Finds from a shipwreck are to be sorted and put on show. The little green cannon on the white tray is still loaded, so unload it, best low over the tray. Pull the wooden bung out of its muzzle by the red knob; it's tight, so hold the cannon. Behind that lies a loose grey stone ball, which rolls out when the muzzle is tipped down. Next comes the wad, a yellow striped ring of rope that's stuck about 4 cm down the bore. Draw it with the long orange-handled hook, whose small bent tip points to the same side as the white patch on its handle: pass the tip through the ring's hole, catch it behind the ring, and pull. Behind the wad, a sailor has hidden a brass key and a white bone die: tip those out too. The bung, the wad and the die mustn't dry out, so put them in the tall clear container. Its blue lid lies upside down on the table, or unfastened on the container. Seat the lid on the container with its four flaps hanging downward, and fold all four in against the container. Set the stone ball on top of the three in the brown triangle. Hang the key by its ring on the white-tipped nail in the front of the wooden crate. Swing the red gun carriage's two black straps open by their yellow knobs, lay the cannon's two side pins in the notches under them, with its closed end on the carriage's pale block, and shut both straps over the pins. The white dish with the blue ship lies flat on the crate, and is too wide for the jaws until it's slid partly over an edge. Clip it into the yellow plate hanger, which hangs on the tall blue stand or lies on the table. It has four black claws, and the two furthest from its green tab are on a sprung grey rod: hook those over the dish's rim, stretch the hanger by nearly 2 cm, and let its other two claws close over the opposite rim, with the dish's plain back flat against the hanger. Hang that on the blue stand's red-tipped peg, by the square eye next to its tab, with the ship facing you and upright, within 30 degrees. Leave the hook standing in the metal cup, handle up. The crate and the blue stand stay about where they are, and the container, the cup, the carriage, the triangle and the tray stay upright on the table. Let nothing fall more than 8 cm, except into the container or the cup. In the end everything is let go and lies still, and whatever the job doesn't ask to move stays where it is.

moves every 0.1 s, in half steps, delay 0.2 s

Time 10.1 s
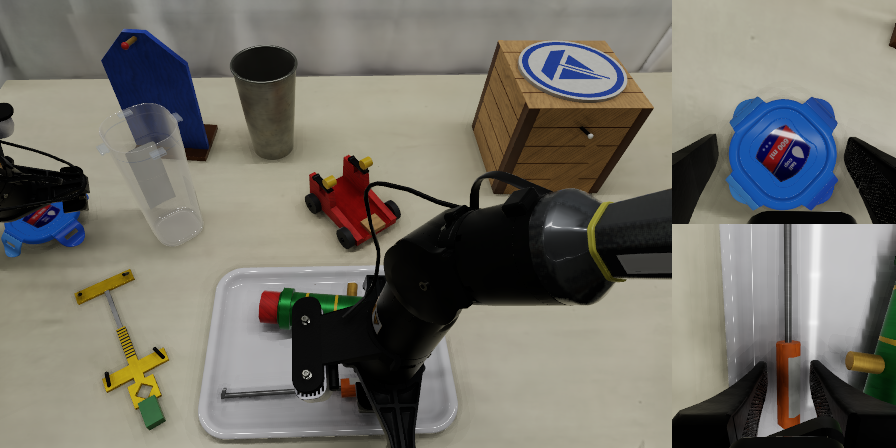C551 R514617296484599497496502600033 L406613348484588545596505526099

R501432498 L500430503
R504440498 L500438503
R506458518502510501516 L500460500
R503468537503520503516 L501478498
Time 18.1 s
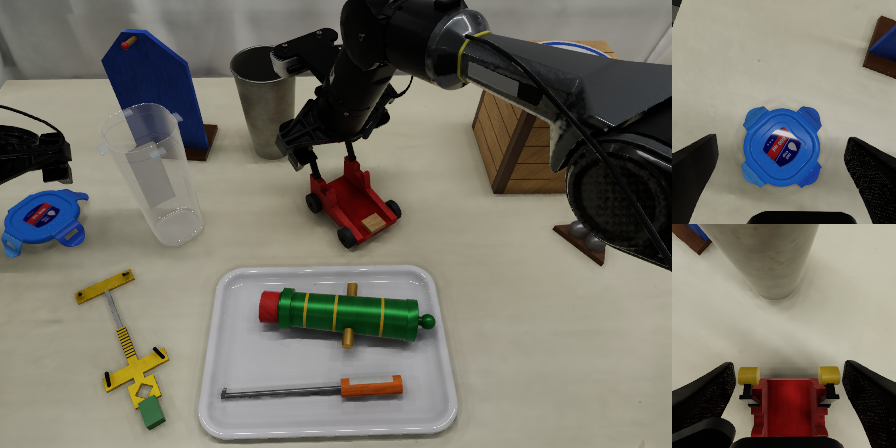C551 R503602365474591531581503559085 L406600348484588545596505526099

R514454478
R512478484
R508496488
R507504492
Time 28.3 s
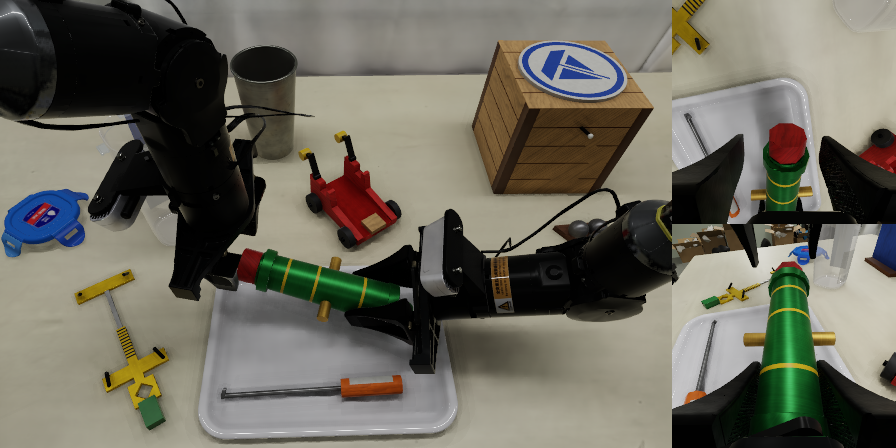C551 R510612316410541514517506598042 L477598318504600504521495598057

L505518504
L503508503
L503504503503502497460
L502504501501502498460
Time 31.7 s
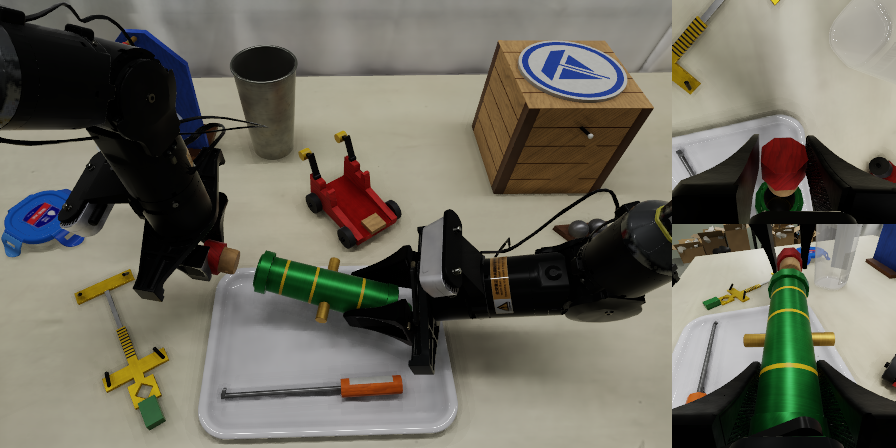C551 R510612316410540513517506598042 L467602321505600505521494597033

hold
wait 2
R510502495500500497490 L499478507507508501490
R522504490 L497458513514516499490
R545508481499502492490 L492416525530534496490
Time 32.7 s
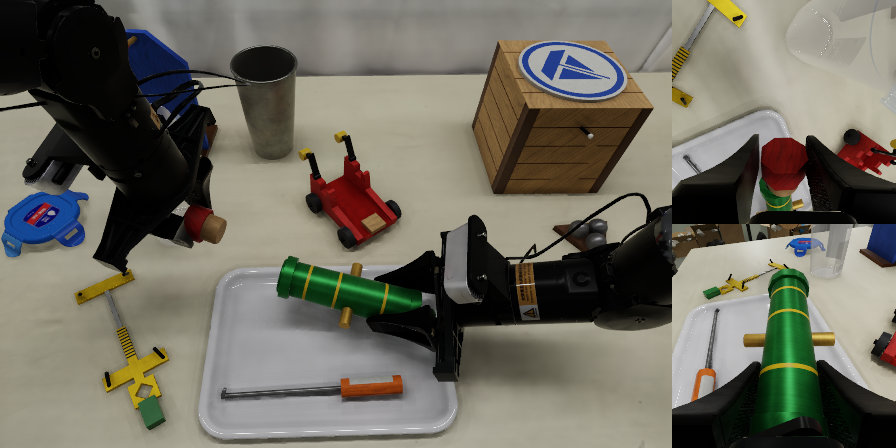C551 R517613314412544516520506598042 L465588324509597520540478589033

R572516459496508486490 L479370555554568523490
R554512468495506485490 L476396556549572532490
R538506475495504485490 L473416556543572539490
R518500482492500482490 L473452556533574547490
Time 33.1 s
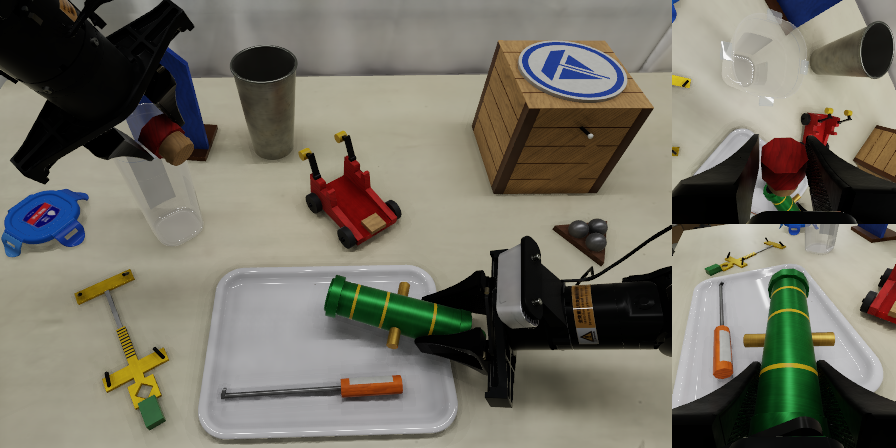C551 R530614309416551519526506596042 L460566333514589544571460558033

R509496484490500481490 L474476557525572551490
R502496486489500480490 L476514556515572553490
R499496489491500479490 L476540556508572555490
R498496493492500482490 L479558548502562547490
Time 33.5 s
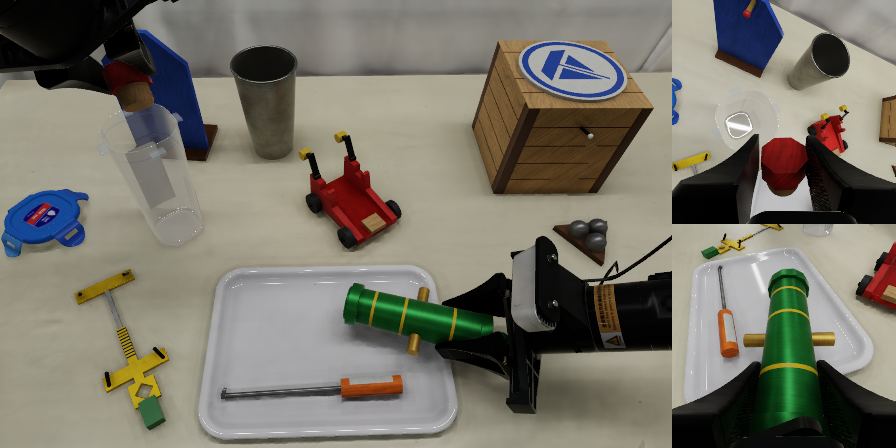C551 R534613307422559519527505596042 L454558342512584553595475517033

R500496497493500483490 L486562544501550535490
R500500500495500488490 L494550534503530521490
R500502500497500492490 L500536524505514510490
R500504500 L503522515504506501490
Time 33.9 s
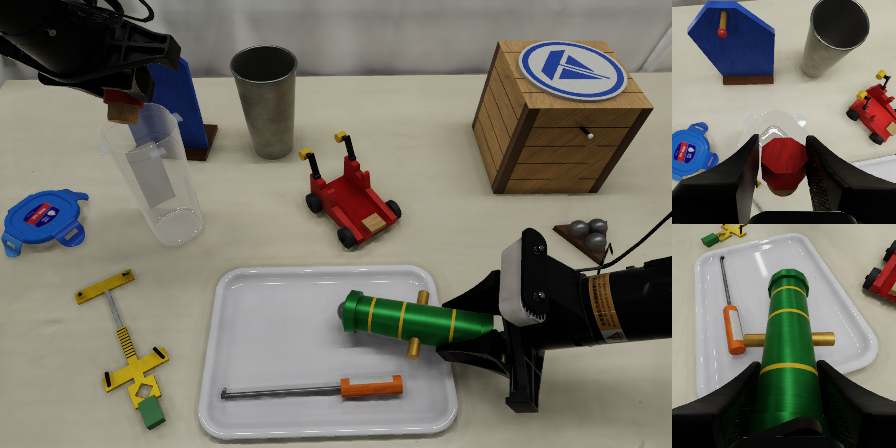C551 R535611306428567516527506596042 L449568349508587549598502481033

R502504501 L504512511
R502504501 L505506510
R502504501 L505504510
R502504501 L506504508
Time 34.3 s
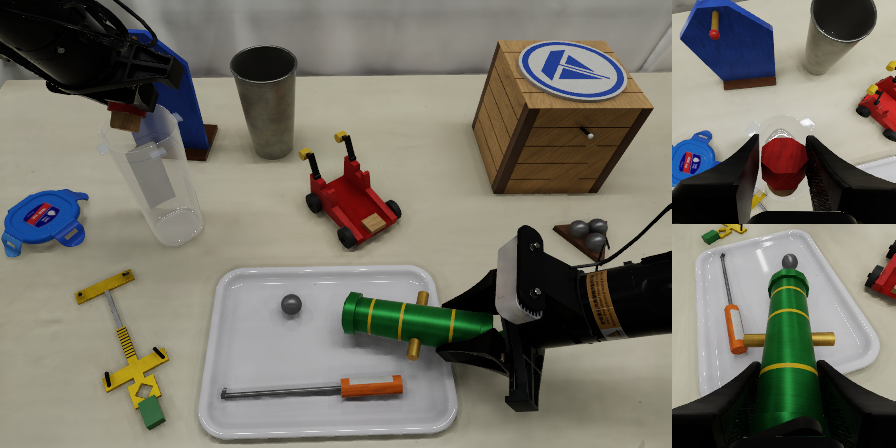C551 R535611306429568515527506596042 L449570350508586550597504478033

L505504510
L505504507
L505504504
hold
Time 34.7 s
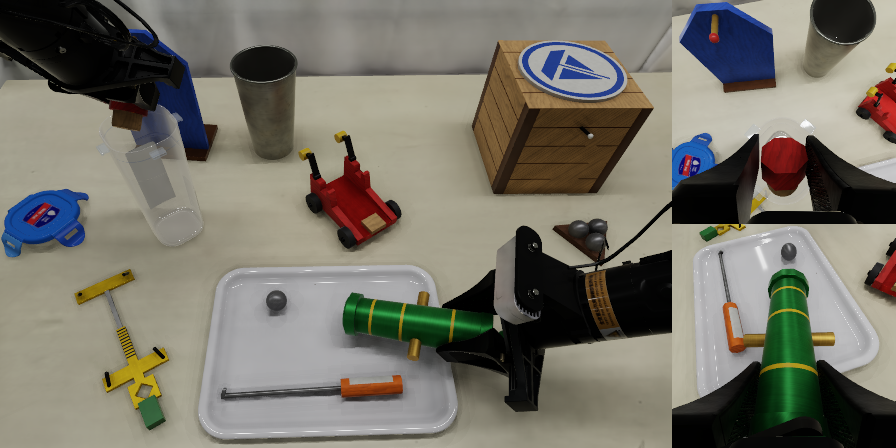C551 R535611306429569516527506596042 L449570350508586550598504478033

hold
hold
hold
R500492500 L500500500500498500521
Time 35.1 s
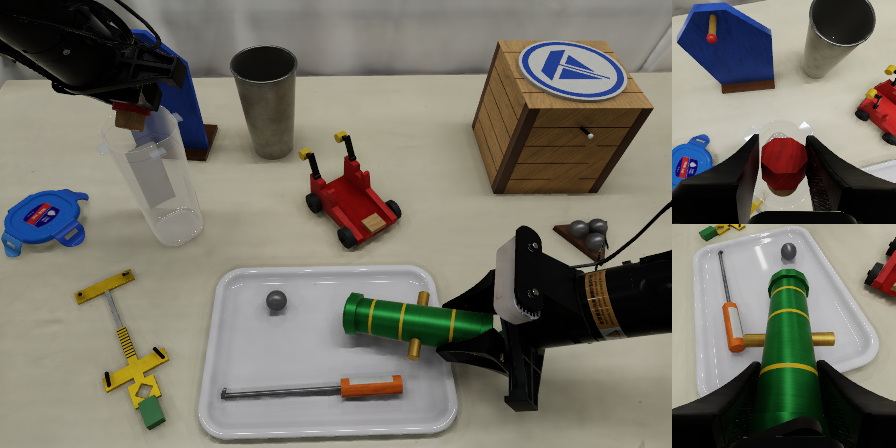C551 R535611306429569516527506596042 L449571351509586551598503478033

R500484500 L500500500500498500521
R500474500 L500500500500500500517
R500470500
R512480505500504503490 L497486500
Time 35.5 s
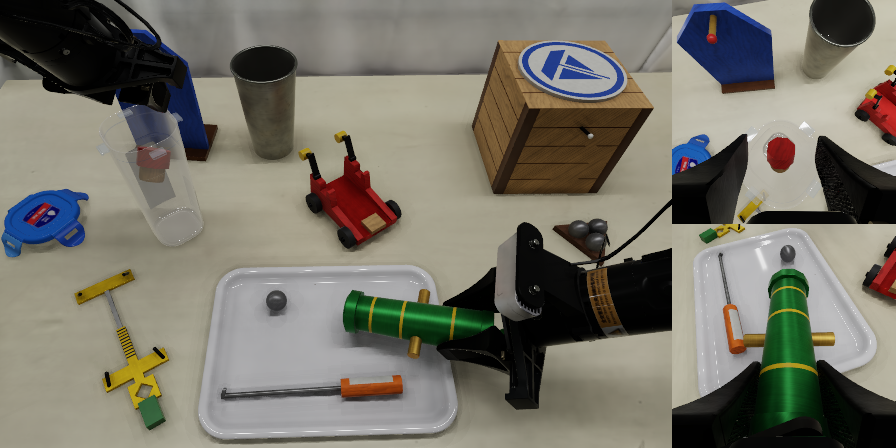C551 R535609306429569516527506596042 L449571351509586551598503479052

R522492511499508507490 L498472499
R552502529503518515490 L501462498
R574510540505526525490 L501458496
R591514547509534529490 L525476480497512503500
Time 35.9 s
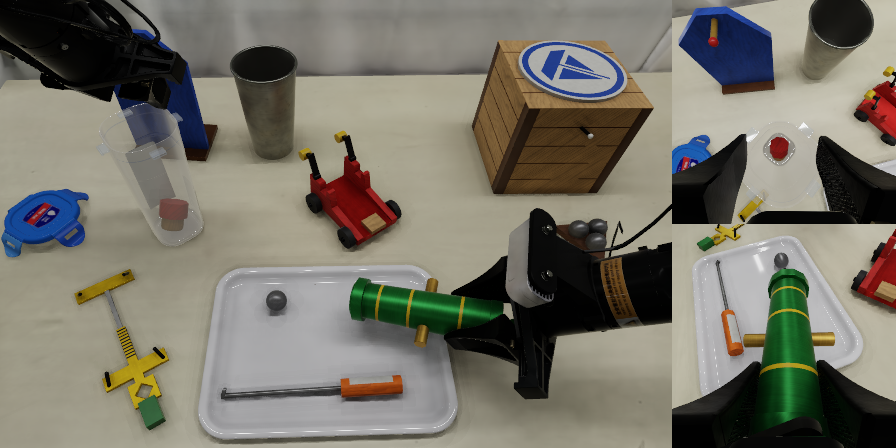C551 R537607308429568519531506595042 L449569351509586551598503478053

R596514548512538532490 L548492462495522506500
R584508543516534527490 L586508437492542512500
R569504536516530524490 L610520415490556515500
R540498518511518518490 L620534400487564518500
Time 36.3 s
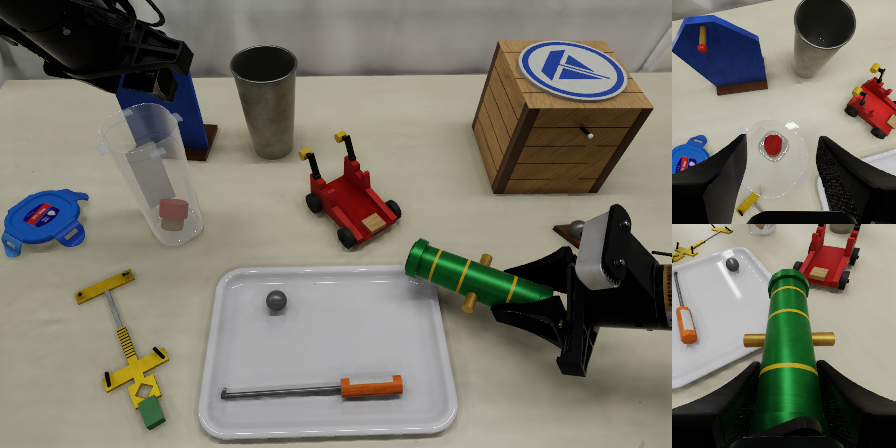C551 R553610316426557536548507587042 L454567348511587549596504472053

R516496506508508512490 L620540395486566519500
R500494497503502508490 L616546394486568519495
R494494495502500507490 L611554393485568521495
R494494495502500507490 L606566393482566524500
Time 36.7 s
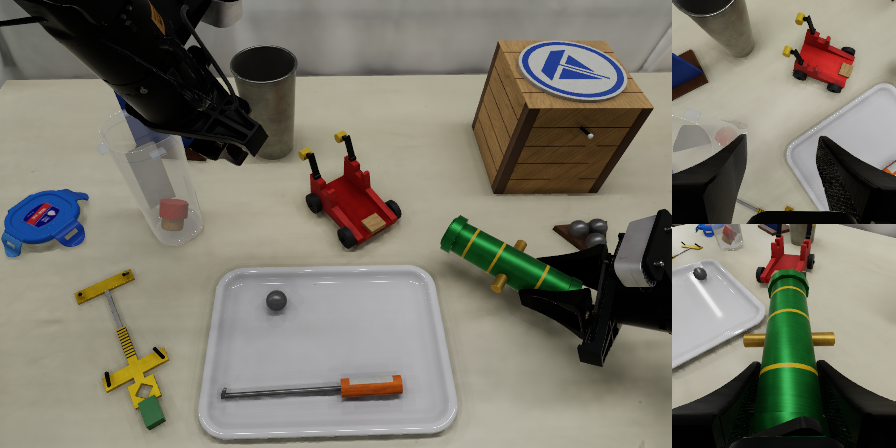C551 R561611320428550547557505582042 L475572334518591538580509440052

R494494495502500507490 L601576392479564524500
R494494495501500508490 L594582391481564526500
R494496495499500507490 L591582394482564524500
R495498493 L590582395482562524500
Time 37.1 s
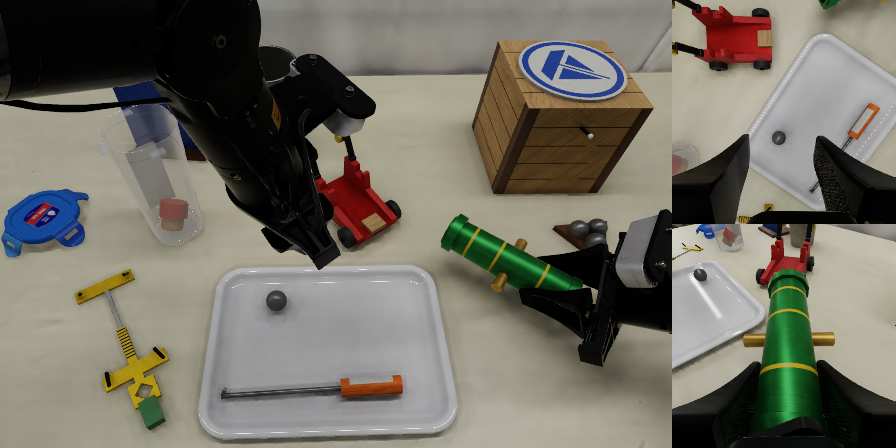C551 R560611320427549548557505582042 L493584318518596522551510414048

R497500495 L586582397485560524500
L566566414489548519500
L547550433490536515500
L524524463495520509500
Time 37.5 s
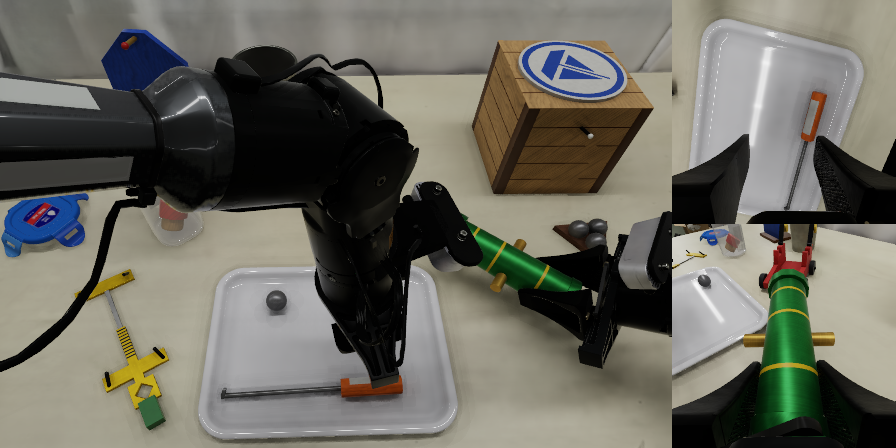C551 R560610319426548548557507582042 L510600300509599507514506401048

L510506482496510505500
L502496491497504503500
L500494494
L500496494
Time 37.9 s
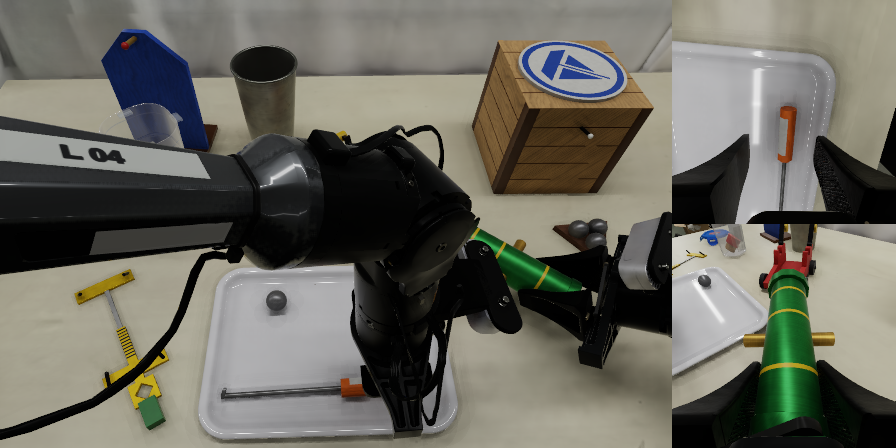C551 R560610319426548548557507582042 L514604296507600505506505400048

L500496494
L500498494
L500498494
hold
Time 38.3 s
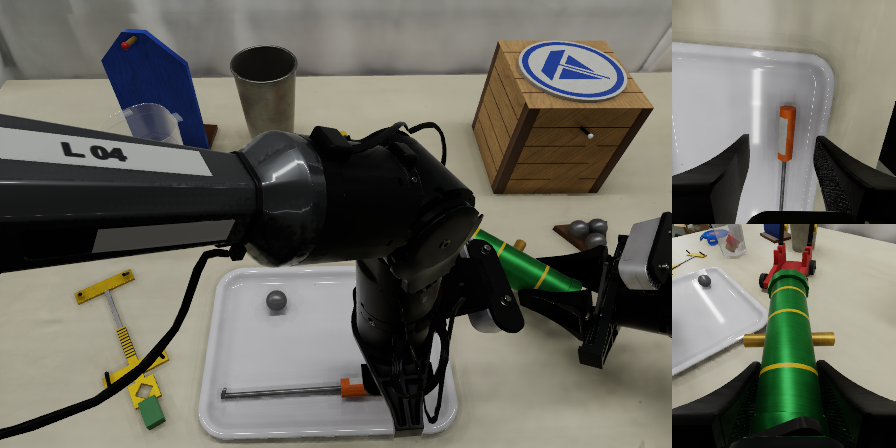C551 R560610319426548548557507582042 L514603296507600505506504400048

hold
hold
hold
hold
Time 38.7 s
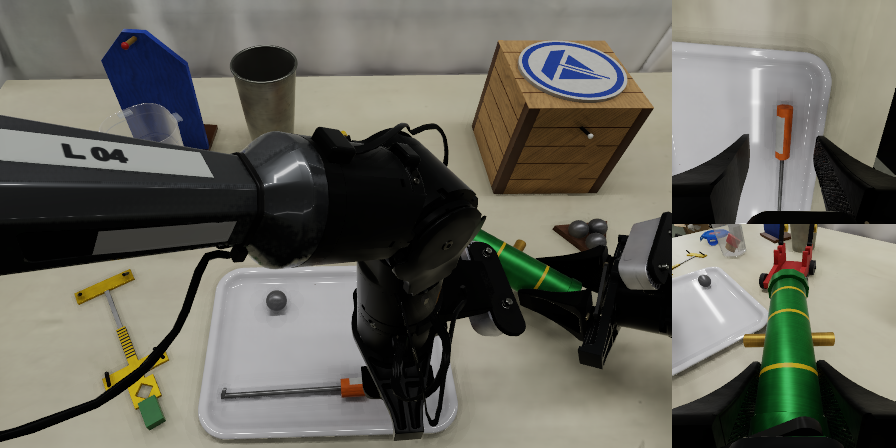C551 R560610319426548548557507582042 L514603296506600504505504400048

L502512501
L503524500
L503548500
L504568498
L504572498498502499500
L503568500
L503548500
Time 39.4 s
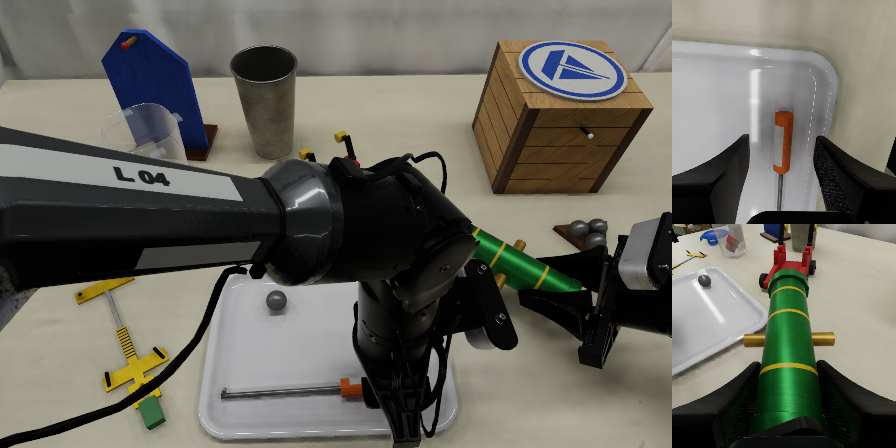C551 R560610319426548548557507582042 L514612295505600503505503400048

L502532501
L499518502
L499510502
L499508502500498500460
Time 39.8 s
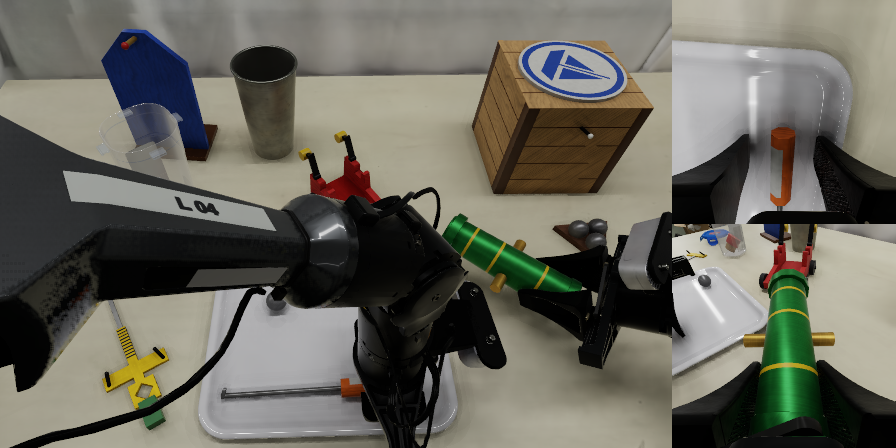C551 R560610319426548548557507582042 L514617295506600503504502400048

L497508500500498500460
L497510500500498500468
L496510499500500500484
L496508499500500500484
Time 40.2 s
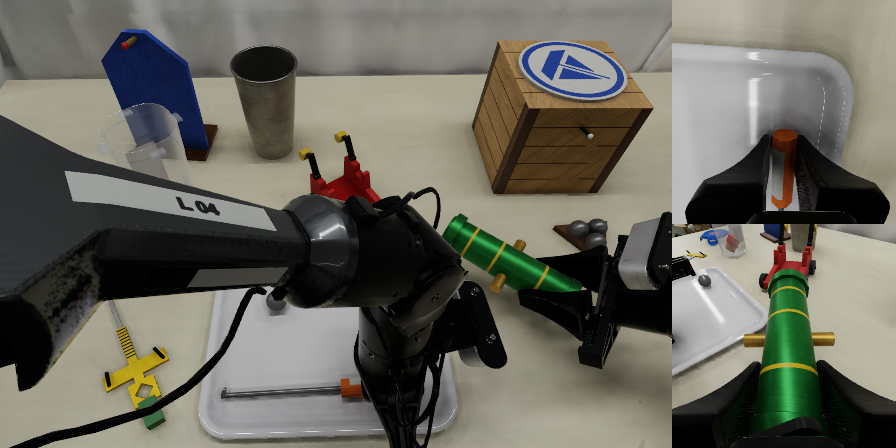C551 R560610319426548548557507582042 L515617295506600503504503400017

L496508499500500500484
L496508499
L496508499
L497508500
L496508499
L496508499
L497508500
L497508500
L497508500
L497508500
L496508499
L496496499
L497486500
R497500500 L496462499
R494500500 L496438499
R473500495498492499490 L499428502
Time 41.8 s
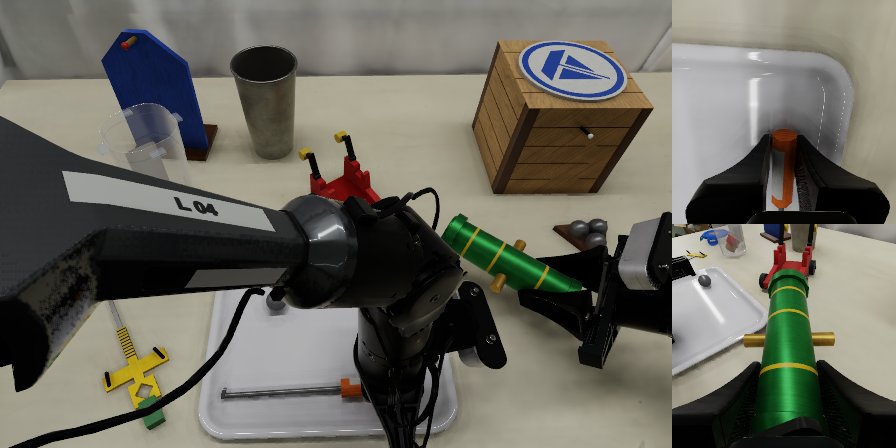C551 R560610319426548548557507582042 L515617295506600503504503400017

R454500489497488497490 L502430504
R431498485495482496490 L483452498500490500490
R422498483497480495490 L460468492497480503490
R418498485498478493490 L416478478496458507490
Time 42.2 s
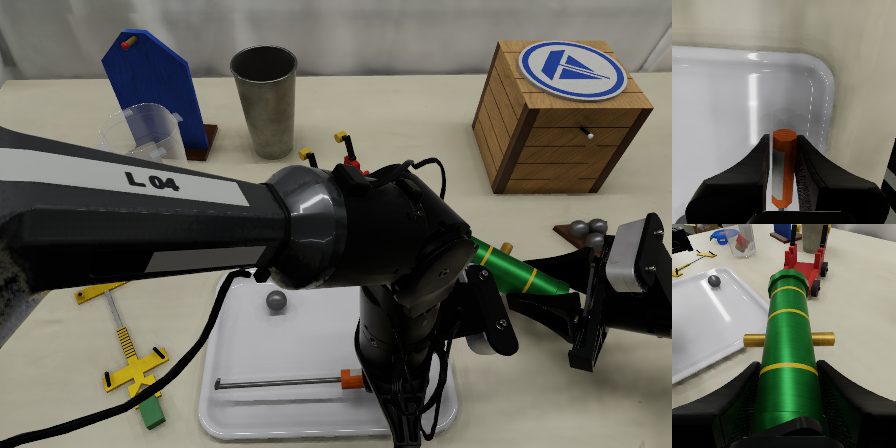C551 R554610318423548543552507585042 L514609295506600502504502400017

R418498485498478493490 L381484469494440510490
R417496486498480493490 L361484468493426508490
R418494490501480493490 L358484472496418505490
R417492495502482494490 L362484479499412502490
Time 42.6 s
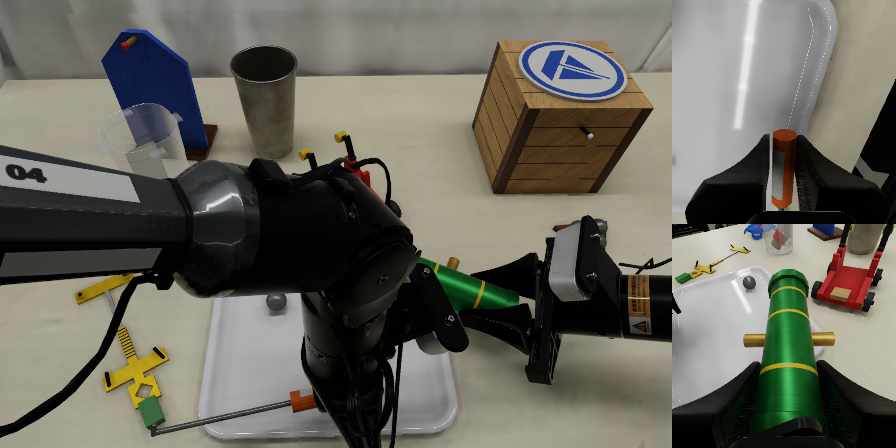C551 R540611314419550530539508592042 L499607289500600499526499403017

R418490498504482495490 L367486486500408500490
R416490496504484495490 L378486495503406497490
R415490498505484497490 L385488501505406494490
R413490496504486498490 L397488509508406494490
